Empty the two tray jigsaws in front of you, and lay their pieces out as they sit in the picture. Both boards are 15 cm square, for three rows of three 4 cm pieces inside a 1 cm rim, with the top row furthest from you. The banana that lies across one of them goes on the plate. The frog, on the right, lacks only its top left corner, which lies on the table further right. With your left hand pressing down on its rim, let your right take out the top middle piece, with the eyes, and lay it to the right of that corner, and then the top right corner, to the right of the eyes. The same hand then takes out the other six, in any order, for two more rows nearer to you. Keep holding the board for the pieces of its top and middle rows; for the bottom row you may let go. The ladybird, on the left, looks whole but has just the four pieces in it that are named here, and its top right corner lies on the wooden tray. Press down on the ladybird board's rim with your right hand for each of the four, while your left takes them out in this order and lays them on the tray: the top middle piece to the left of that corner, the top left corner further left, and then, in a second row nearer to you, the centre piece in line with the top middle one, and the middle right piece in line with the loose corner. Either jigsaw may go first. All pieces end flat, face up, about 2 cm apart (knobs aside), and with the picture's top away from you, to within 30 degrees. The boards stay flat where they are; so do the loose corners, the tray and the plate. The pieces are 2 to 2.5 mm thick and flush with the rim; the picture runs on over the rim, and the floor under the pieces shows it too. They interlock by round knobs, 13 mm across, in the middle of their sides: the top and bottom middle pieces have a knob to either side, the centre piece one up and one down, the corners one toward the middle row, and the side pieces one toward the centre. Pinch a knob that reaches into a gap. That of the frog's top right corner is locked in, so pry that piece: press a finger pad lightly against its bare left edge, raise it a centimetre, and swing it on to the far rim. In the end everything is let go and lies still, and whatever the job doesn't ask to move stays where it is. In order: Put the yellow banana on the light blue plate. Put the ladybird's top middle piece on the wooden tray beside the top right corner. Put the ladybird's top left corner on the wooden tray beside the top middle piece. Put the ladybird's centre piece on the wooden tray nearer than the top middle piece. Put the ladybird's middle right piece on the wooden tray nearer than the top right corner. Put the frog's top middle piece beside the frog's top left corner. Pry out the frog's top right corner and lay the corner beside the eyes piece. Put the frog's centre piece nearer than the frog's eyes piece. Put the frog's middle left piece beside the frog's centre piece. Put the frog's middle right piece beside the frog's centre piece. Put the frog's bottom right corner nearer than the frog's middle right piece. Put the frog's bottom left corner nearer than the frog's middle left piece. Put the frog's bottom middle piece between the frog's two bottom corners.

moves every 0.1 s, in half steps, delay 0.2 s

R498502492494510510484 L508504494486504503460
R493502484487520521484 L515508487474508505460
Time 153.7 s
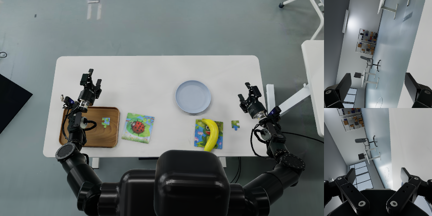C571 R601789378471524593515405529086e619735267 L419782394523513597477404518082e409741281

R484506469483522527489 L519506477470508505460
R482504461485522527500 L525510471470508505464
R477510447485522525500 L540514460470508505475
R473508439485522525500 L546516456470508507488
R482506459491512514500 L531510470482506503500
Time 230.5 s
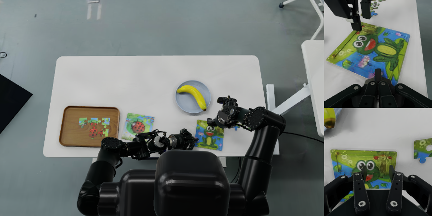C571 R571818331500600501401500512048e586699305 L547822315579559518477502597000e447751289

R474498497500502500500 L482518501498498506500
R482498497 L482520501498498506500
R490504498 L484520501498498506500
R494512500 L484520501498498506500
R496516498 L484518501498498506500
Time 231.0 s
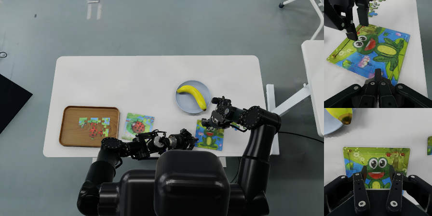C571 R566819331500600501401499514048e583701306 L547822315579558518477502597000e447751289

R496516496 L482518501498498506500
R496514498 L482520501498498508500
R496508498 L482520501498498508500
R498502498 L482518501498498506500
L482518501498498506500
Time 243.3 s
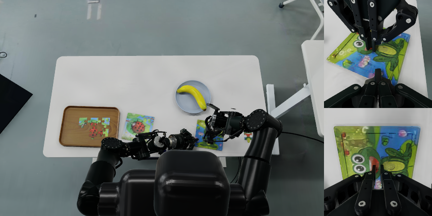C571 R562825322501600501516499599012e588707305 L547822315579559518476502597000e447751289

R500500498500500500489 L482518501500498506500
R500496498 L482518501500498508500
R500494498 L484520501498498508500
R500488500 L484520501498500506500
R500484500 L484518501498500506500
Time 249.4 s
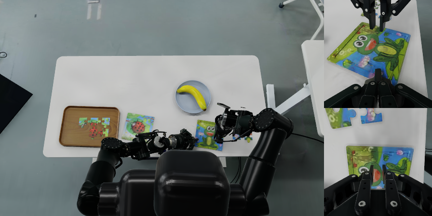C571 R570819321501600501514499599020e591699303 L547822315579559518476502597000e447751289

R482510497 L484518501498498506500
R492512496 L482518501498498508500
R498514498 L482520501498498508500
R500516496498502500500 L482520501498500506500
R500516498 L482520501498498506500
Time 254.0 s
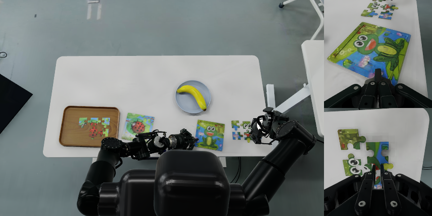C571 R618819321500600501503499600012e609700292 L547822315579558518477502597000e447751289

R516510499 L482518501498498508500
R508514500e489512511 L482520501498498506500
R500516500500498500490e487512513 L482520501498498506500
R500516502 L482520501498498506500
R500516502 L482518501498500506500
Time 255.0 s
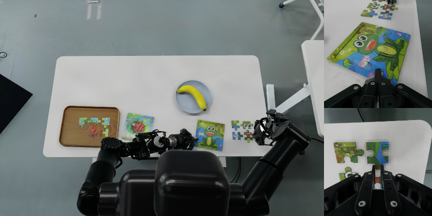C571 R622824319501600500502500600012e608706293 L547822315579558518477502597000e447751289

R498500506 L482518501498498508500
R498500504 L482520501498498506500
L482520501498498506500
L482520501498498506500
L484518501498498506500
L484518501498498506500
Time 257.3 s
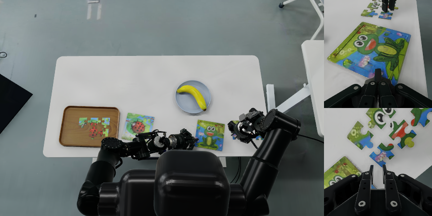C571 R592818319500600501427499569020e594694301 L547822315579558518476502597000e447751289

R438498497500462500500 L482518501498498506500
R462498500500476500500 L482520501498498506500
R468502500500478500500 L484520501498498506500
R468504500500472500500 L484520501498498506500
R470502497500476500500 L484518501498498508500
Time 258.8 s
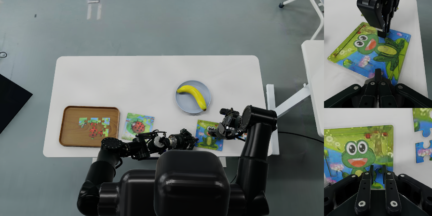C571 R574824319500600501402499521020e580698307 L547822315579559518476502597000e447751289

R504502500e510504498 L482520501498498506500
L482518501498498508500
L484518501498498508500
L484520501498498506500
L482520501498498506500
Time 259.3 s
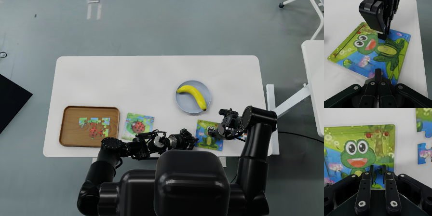C571 R574825318500600501402500520020e581699307 L547822315579559518476502597000e447751289

L482518501498498506500
L482518501498498506500
L482520501498498506500
R500500500500500500479 L484520501498500506500
R500498500500500500479 L484520501498500506500
R502496498500500500488 L488512503500498508500
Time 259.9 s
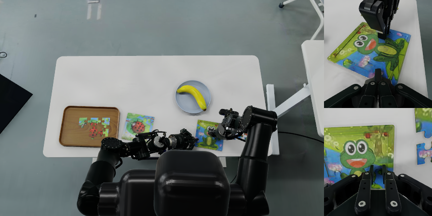C571 R574825319500600501402500521012e581699306 L547822315579558518477502597000e447751289

R500492498500500500488 L494504502500498508500
R500488500500500500488 L488480503498496506500
R502484500 L482456505498494504500
R510476502500498500490 L471440517500494502500
R518470501500496500490 L459440524500492502500
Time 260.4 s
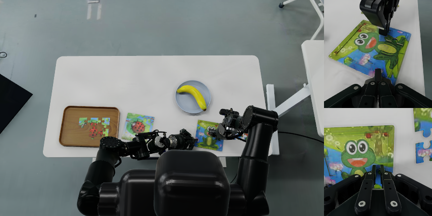C571 R574823318500600501402500521012e582697306 L545818315577562519474502597000e444749291

R520470503 L451444528500490502500
R538482500500496502490 L445460531500490500500
R558492497500494502490 L436472537502490502500
R572498496502496500490 L430480539500490504500
R544500498 L457486528500494502500
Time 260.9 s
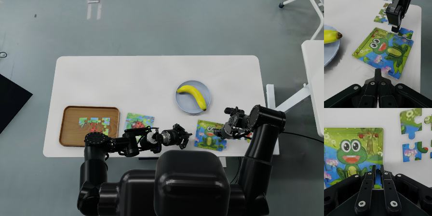C571 R585818318500600501401500515012e586693304 L532806322574563524467502594000e431743293

R544500496500498500490 L457486528500494500500
R556498495500494502490 L445482531500492500500
R574498494500496500490 L432480541502490502500
R546500498 L455486526500494502500
R546500498500498500490e531506484 L457486526500494502500
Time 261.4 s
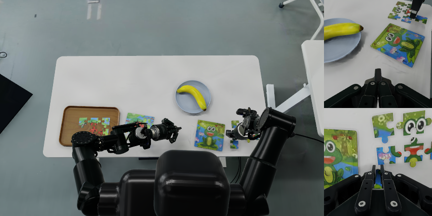C571 R598818317500600501401500511012e593693301 L520803328572563528462502592000e422739293

R556500495e537508482 L447482531500492502500
R572500494500498500490 L432480539500490502500
R546500496 L455486526500494500500
R546500496500498500490 L455486528502494502500e473490487
R558500495500496502490 L447482531500492502500
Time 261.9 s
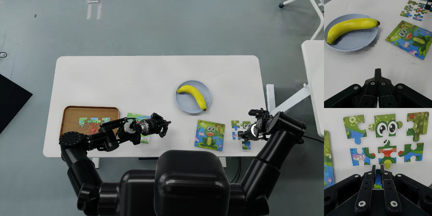C571 R612818316501600501400501509012e601695298 L508800334569565532457502590000e413734291

R572500492500496500490 L438484533500490502500
R546500496 L459490522500494500500
R534506496500498500490 L469490520500494500500
R534510496 L469490520500492502500
R536510494500496500490 L469490520500492502500
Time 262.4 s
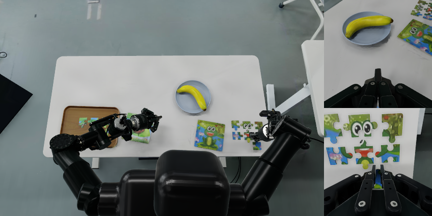C571 R625819315500600501400500504012e605698295 L497797340567565536451502587000e407730288

R528508495 L477490515
R520506499 L481490511500496500500
R512510499e515514489 L485492511500494502500
R504514498498498500490e513514489 L488494509500494502500
R498514500 L492494506500494500500
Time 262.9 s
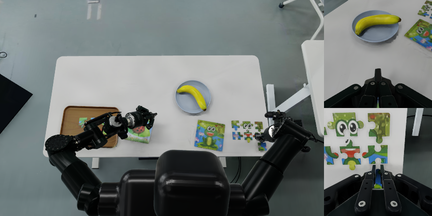C571 R631821315500600501400500502012e607702294 L492796343565566538448502585000e405728287

R498514500 L490494506
R496516500 L490496504500496502500
R494512502 L492498506
R494506504 L496496504
R492502504 L498496502
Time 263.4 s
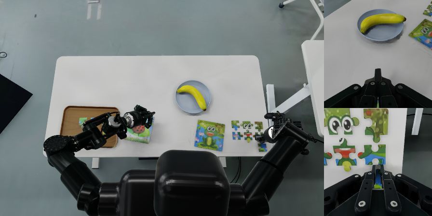C571 R631824314501600500400501502012e609705293 L490795344563567540445501583000e405728286

R492500504 L498496502
R492500504 L500498502
R494500504 L498498504
R494500502
hold
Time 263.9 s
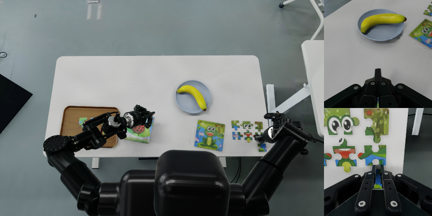C571 R631824314500600500400500501012e609706293 L490795344563567540445501583000e404728286

hold
hold
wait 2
R500498500502500500514
R500496500500500500509
R494476500500502500506
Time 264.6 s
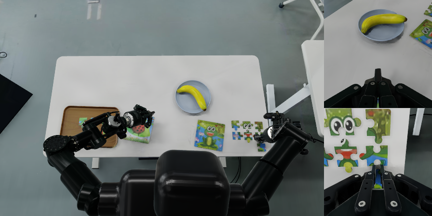C571 R630824315500600501400500501013e608704293 L490795344563567541445501583000e404728286

R484456503
R460466506500504500500
R438484509
R426494508500502502500e488478507
R424496510502502502500e486482507
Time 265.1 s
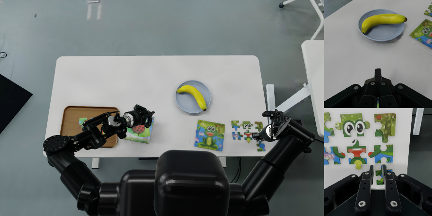C571 R621819315500600500400500504020e606698294 L490795344563567541445501583000e404728286

R426498508502504502500
R424500508
R454500506
R452498504500502500500
R442500505
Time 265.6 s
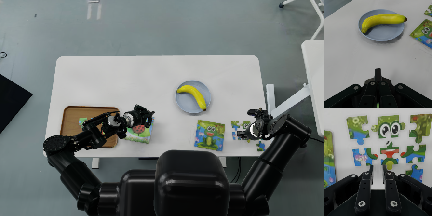C571 R605818317500600501400499507020e601695297 L490795344563567541445501583000e404728286

R422500508500502500500
R454500504
R452500504
R442500507500502500500
R422500508
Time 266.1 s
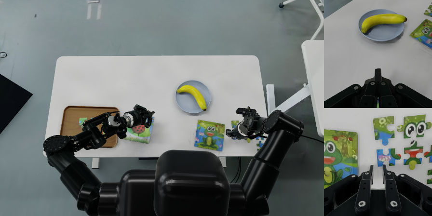C571 R591818319500600501401500510020e596694300 L490795344563567541445501583000e404728286

R454500504
R454500502500502500500
R442500505e478506509
R422500508500502500500
R454500502
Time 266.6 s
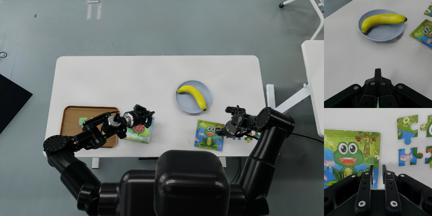C571 R578818320500600501401500512020e590694303 L490795344563567541445501583000e404728286

R456502500
R442500505498502500500
R428500508500502502500
R456500504
R466508502500500500500
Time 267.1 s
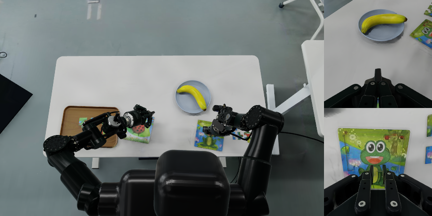C571 R563818321499600501401499515020e583696306 L490795344563567541445501583000e404728286

R468514504500502498500
R466516502
R472512501500502500500
R480510501
R492512498
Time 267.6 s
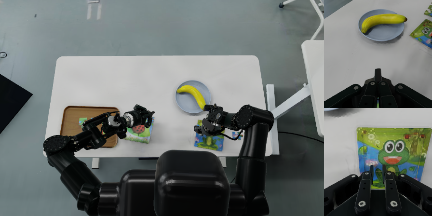C571 R554820323499600501401499517020e577700307 L490795344563567541445501583000e404728286

R498516498
R500516498e508522500
R500516498e510522500
R502518498
R504512500
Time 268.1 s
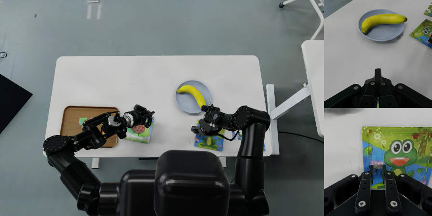C571 R553823322499600501401499517020e576703308 L490795344563567541445501583000e404728286

R502506500
hold
hold
hold
hold
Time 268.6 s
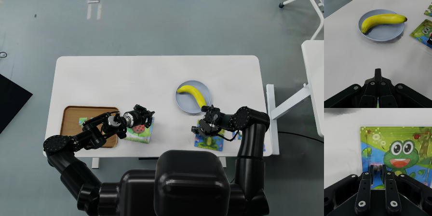C571 R554825323500600501401499517020e577705308 L490795344563567541445501583000e404728286

R500502498500502500479
R500500498500502500479
R502500498500500500489
R502500498498500500489
R502500498498500500489
R502498500
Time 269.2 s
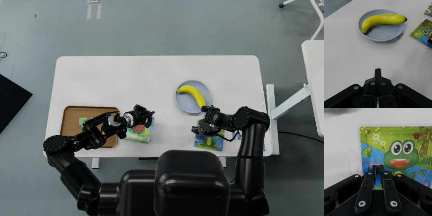C571 R553825323499600501402499517012e577704307 L490795344563567541445501583000e404728286

R502496500
R502488500
R500482500
R512470501502498500490
R526458501502496500490
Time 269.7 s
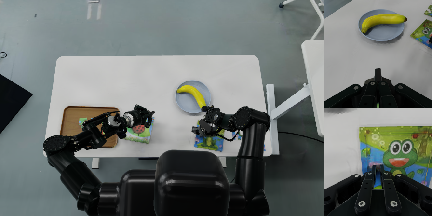C571 R554823322500600500402500517012e578703307 L490795344563567541445501583000e404728286

R552470499502496500490
R568488495500494500490
R578498488
R548498496
R548498494500498500490
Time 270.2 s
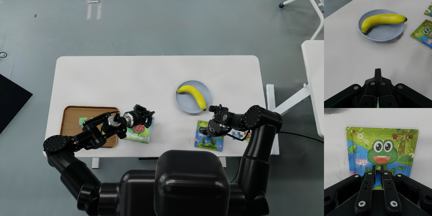C571 R566818320499600501401499512012e585697305 L490795344563567541445501583000e404728286

R560498491500494500490
R578498488500496498490
R550498494
R550498492500498500490
R562500489500494502490
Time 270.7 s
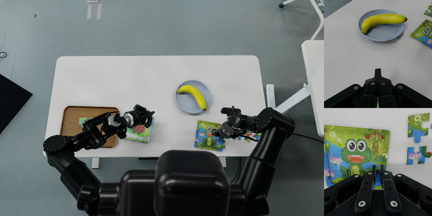C571 R580818318500600501400500509012e593695302 L490795344563567541445501583000e404728286

R576500488498496500490
R552500493
R542504496500498500490
R540508492
R542510490500498498490
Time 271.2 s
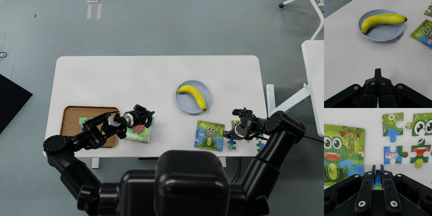C571 R593819316499600501400499504012e600695298 L490795344563567541445501583000e404728286

R534508494
R526506497500498500490e517508489
R516508497e514512493
R506512498
R502516500
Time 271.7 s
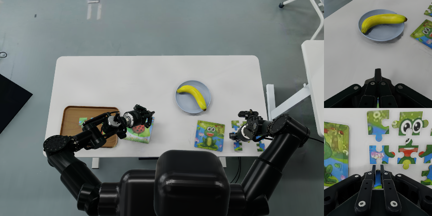C571 R599821315499600501400499502012e603697297 L490795344563567541445501583000e404728286

R500516502500498500490
R498514500
R500512500
R500506502
hold
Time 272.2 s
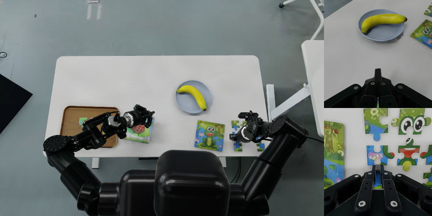C571 R600824315499600501400499502012e603699297 L490795344563567541445501583000e404728286

hold
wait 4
R500498500500498500514
R500496500500498500509
R498484500500510500506
R498474498500520500500
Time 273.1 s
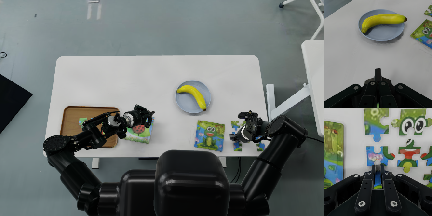C571 R600824315499600501400499501020e603699297 L490795344563567541445501583000e404728286

R492472500500530500500
R484474501500536500500
R472482501500536500500
R464490502500536500500
R458496500500536500500
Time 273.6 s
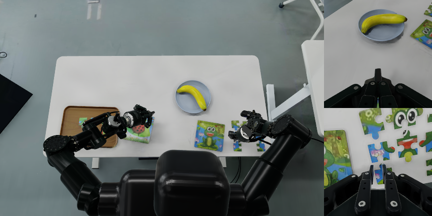C571 R595819315499600500405499532020e604696296 L490795344563567541445501583000e404728286

R456498498500534500500
R456500496500534500500
R456500496500536498500
R456500494500536498500
R454500494500534500500
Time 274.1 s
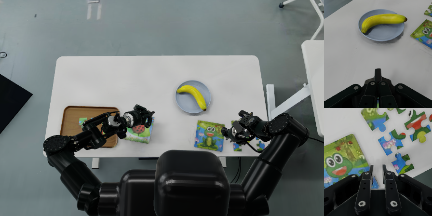C571 R585818315500600501419499559020e602696297 L490795344563567541445501583000e404728286

R456502494498534500500
R458502494498536500500
R456502494500536500500
R456500492498536500500
R454500492498536502500
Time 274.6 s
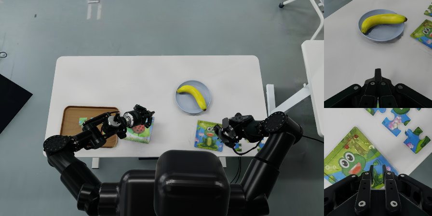C571 R573818314501600501446499584020e598699300 L490795344563567541445501583000e404728286

R456502494500534500500
R456502494500534500500
R456502494498536500500
R458502494498536500500
R460502496500536500500
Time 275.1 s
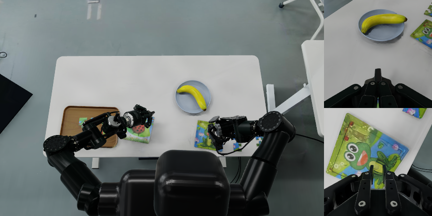C571 R562818313501600501474500597020e596703301 L490795344563567541445501583000e404728286

R466508496500536500500e475510511
R472512493498534500500e471506513
R486508501500518498500
R492512500502518500500
R496516498500524500500
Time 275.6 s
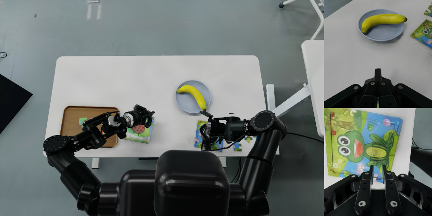C571 R554819312501600500503500600020e591707303 L490795344563567541445501583000e404728286

R498516494498522500500e480500507
R500514498500514500500e471488511
R502512504
R502514504500502498500
R504516500500504498500
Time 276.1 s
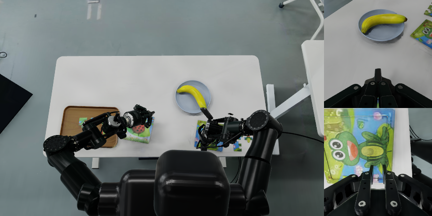C571 R553823312500600501518499598020e588708304 L490795344563567541445501583000e404728286

R502510496e472490509
R502504496e474484509
hold
hold
hold
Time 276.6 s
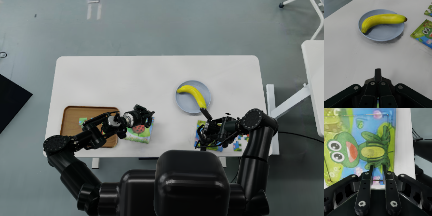C571 R553825312501600501520499598020e585708306 L490795344563567541445501583000e404728286

hold
R502500500500500500479
R502500500500500500479
R504496498500500500489
R504494498500500500489e478478507
R504488500500502498489e474470507
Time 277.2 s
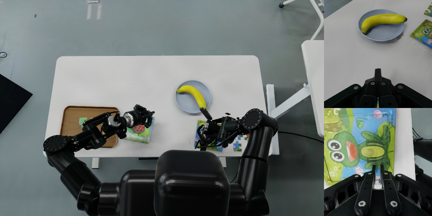C571 R553825312500600500520500598012e584706306 L490795344563567541445501583000e404728286

R502482504
R510472502500496500490
R526462497500494500490
R552472497500496500490
R568490495500496500490e531472488
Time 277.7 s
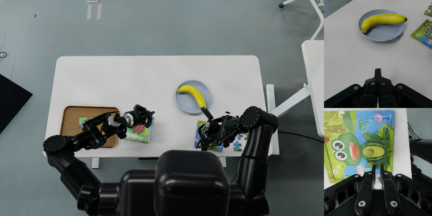C571 R555820311501600500518500598012e584701306 L490795344563567541445501583000e404728286

R572498492500496498490e529480487
R572496490500494498490
R574498490
R576498490500498500490
R574498490500496500490
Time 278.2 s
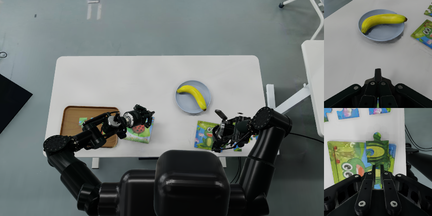C571 R572818310501600500513499599012e592695302 L490795344563567541445501583000e404728286

R576498490500496500490
R574498492500496500490
R574498492500496498490
R574498490500496498490
R570498491e539498472
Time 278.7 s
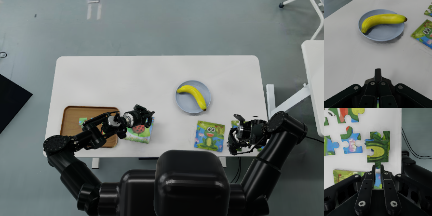C571 R590818307501600500507500600012e601693297 L490795344563567541445501583000e404728286

R546500494e529500479
R536506494500500500490
R532510494500496502490
R536512492500496500490
R530510493
